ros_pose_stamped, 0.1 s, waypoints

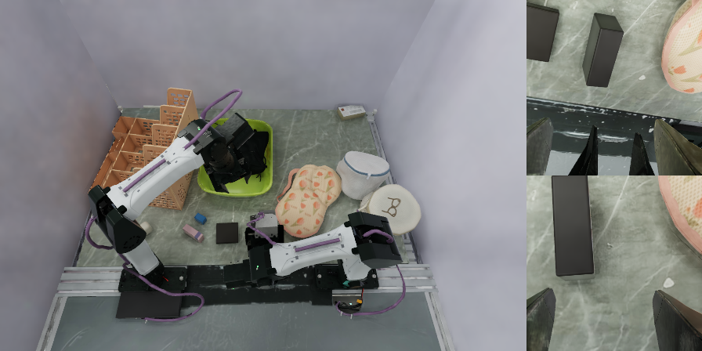R 97 -40 124, 85 0 -53, 3 -100 6, 54. L 219 46 238, 26 -13 -96, 37 -90 22, 58. Camera -188 1 957, 52 -4 -85, -2 -100 4
right_pose: {position: {x: 0.0968, y: -0.0396, z: 0.1235}, orientation: {x: 0.873, y: 0.030, z: 0.487, w: 0.018}}
right_gripper: {position: 0.0543}
left_pose: {position: {x: 0.2191, y: 0.0465, z: 0.2383}, orientation: {x: 0.968, y: 0.202, z: 0.114, w: 0.090}}
left_gripper: {position: 0.0576}

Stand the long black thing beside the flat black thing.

right_pose: {position: {x: 0.0995, y: -0.0344, z: 0.1380}, orientation: {x: 0.867, y: 0.012, z: 0.498, w: -0.009}}
right_gripper: {position: 0.0555}
left_pose: {position: {x: 0.2189, y: 0.0457, z: 0.2387}, orientation: {x: 0.969, y: 0.202, z: 0.112, w: 0.087}}
left_gripper: {position: 0.0578}
